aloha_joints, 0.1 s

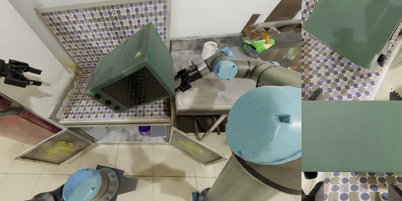R joints 88 -66 94 -98 -40 70, 565 14 188, -18 79 -59, 98 18 -5, 87. L joints 134 -92 90 -87 -128 -86, 358 616 397, 41 -46 -79, -74 -67 0, 88. Camera 71 1 752, 54 19 -82, 19 -98 -9
[2.346, -1.602, 1.566, -1.511, -2.236, -1.502, 1.00, 1.532, -1.159, 1.644, -1.718, -0.691, 1.225, 1.00]

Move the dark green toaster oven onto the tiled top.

[2.346, -1.602, 1.566, -1.511, -2.236, -1.502, 1.00, 1.553, -1.156, 1.648, -1.748, -0.683, 1.255, 1.00]
